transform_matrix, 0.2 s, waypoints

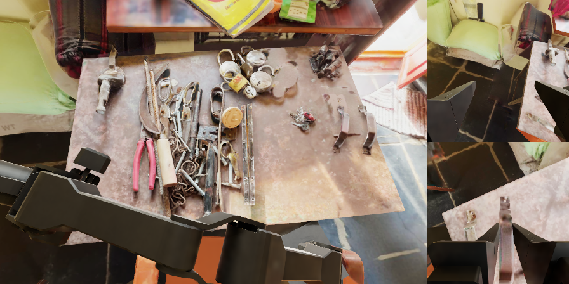R 362 125 68, 31 33 -89, 72 -69 0, 14. L 360 314 276, 77 1 -64, 1 -100 0, 86. Camera 188 -131 564, 30 -15 -94, -41 -91 1
right matrix: 0.621 0.720 0.309 0.362 0.642 -0.694 0.327 0.125 0.450 -0.005 -0.893 0.068; gripper: 0.014
left matrix: 0.637 0.011 0.771 0.360 0.010 -1.000 0.006 0.314 0.771 0.004 -0.637 0.276; gripper: 0.086

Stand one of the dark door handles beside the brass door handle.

right matrix: 0.618 0.721 0.313 0.363 0.640 -0.693 0.331 0.132 0.456 -0.005 -0.890 0.044; gripper: 0.000
left matrix: 0.636 0.011 0.771 0.360 0.009 -1.000 0.007 0.314 0.771 0.003 -0.636 0.276
